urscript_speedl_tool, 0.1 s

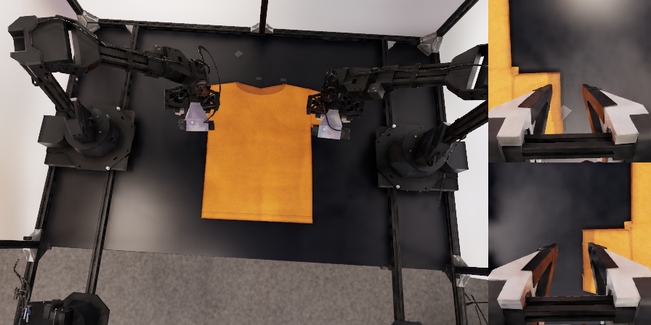R 277 883 368, 24 97 -6, -95 24 19, 32. L -157 886 387, -26 96 -5, -96 -27 -9, 32. Camera 928, 1 97 26, 100 -1 0

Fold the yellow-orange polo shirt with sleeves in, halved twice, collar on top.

speedl(in_tool([-0.065, 0.021, 0.030, 0.01, -0.02, -0.11]), a=5) # right
rq_move(115) # right
speedl(in_tool([-0.067, -0.014, 0.019, 0.00, 0.00, 0.02]), a=5) # left
rq_move(115) # left
